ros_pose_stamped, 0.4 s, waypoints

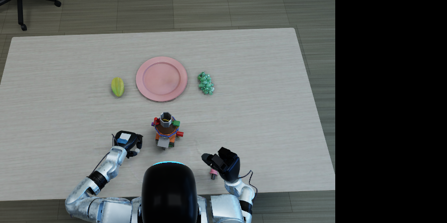R 178 -122 207, 32 93 -16, 10 14 99, 24, tips -52 67 119, -50 97 126, -62 41 42. L 249 134 59, -15 -20 -97, 86 -51 -3, 15, tips 5 77 130, 5 96 127, 45 43 58. Camera -10 0 1082, 38 0 -92, -4 -100 -1
right_pose: {position: {x: 0.1783, y: -0.1217, z: 0.2072}, orientation: {x: 0.143, y: 0.748, z: 0.641, w: 0.090}}
right_gripper: {position: 0.0244}
right_thumb: {thumb_x: -0.0516, thumb_y: 0.0666, thumb_z: 0.1190}
right_index: {index_x: -0.0495, index_y: 0.0972, index_z: 0.1262}
right_middle: {middle_x: -0.0622, middle_y: 0.0408, middle_z: 0.0419}
left_pose: {position: {x: 0.2491, y: 0.1339, z: 0.0586}, orientation: {x: 0.860, y: 0.495, z: -0.118, w: 0.050}}
left_gripper: {position: 0.0154}
left_thumb: {thumb_x: 0.0051, thumb_y: 0.0767, thumb_z: 0.1301}
left_index: {index_x: 0.0048, index_y: 0.0957, index_z: 0.1270}
left_middle: {middle_x: 0.0455, middle_y: 0.0429, middle_z: 0.0583}

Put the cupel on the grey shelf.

right_pose: {position: {x: 0.1780, y: -0.1214, z: 0.2075}, orientation: {x: 0.142, y: 0.749, z: 0.641, w: 0.088}}
right_gripper: {position: 0.0307}
right_thumb: {thumb_x: -0.0515, thumb_y: 0.0676, thumb_z: 0.1188}
right_index: {index_x: -0.0493, index_y: 0.0964, index_z: 0.1261}
right_middle: {middle_x: -0.0622, middle_y: 0.0408, middle_z: 0.0418}
left_pose: {position: {x: 0.2528, y: 0.1356, z: 0.0664}, orientation: {x: 0.858, y: 0.498, z: -0.112, w: 0.058}}
left_gripper: {position: 0.0000}
left_index: {index_x: 0.0048, index_y: 0.0958, index_z: 0.1270}
left_middle: {middle_x: 0.0454, middle_y: 0.0429, middle_z: 0.0582}
